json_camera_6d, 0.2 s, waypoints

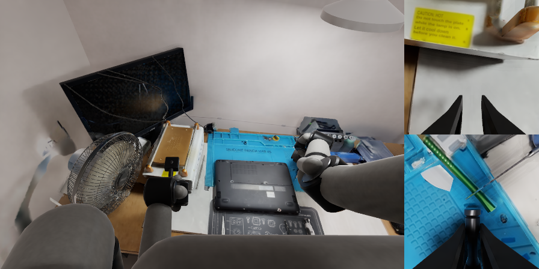R 421 116 830, 26 38 89, 80 43 -42, 16. L -92 201 664, -1 32 95, 100 1 0, 19. Base. Camera 690, 0 -70 -72
{"right": {"position": [0.421, 0.116, 0.830], "rotation": [0.539, -0.820, 0.191, 0.801, 0.430, -0.416], "gripper": 0.016}, "left": {"position": [-0.092, 0.201, 0.664], "rotation": [0.004, -0.949, 0.315, 1.000, 0.006, 0.005], "gripper": 0.019}, "base": [0.000, 0.000, 0.000]}

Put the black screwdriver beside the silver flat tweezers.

{"right": {"position": [0.421, 0.116, 0.830], "rotation": [0.543, -0.818, 0.190, 0.797, 0.432, -0.421], "gripper": 0.000}, "left": {"position": [-0.093, 0.201, 0.664], "rotation": [0.008, -0.950, 0.313, 1.000, 0.012, 0.011], "gripper": 0.020}, "base": [0.000, 0.000, 0.000]}
